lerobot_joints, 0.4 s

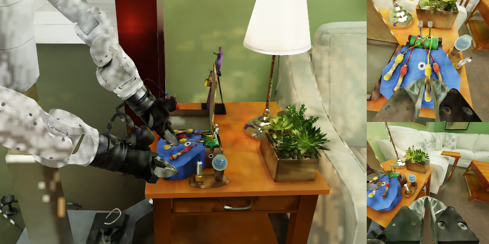R joints -64 -13 20 -97 67 -8 -2, 479 -281 151, 77 36 -53, 42 -91 0, 7. L joints 50 -81 -12 -80 -95 6 75, 475 -31 85, 57 7 -82, 16 -99 3, 7. Camera 527 -976 681, -2 87 -49, 100 3 0
{"right_j1.pos": -64.2, "right_j2.pos": -12.5, "right_j3.pos": 19.7, "right_j4.pos": -97.4, "right_j5.pos": 66.6, "right_j6.pos": -8.4, "right_j7.pos": -1.7, "right_grip.pos": 6, "left_j1.pos": 50.3, "left_j2.pos": -80.6, "left_j3.pos": -12.2, "left_j4.pos": -79.9, "left_j5.pos": -95.0, "left_j6.pos": 6.3, "left_j7.pos": 75.0, "left_grip.pos": 7}

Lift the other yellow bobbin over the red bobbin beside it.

{"right_j1.pos": -64.2, "right_j2.pos": -12.5, "right_j3.pos": 19.7, "right_j4.pos": -97.4, "right_j5.pos": 66.6, "right_j6.pos": -8.4, "right_j7.pos": -1.7, "right_grip.pos": 6, "left_j1.pos": 50.5, "left_j2.pos": -68.5, "left_j3.pos": -10.0, "left_j4.pos": -87.6, "left_j5.pos": -91.7, "left_j6.pos": 16.7, "left_j7.pos": 66.4, "left_grip.pos": 1}
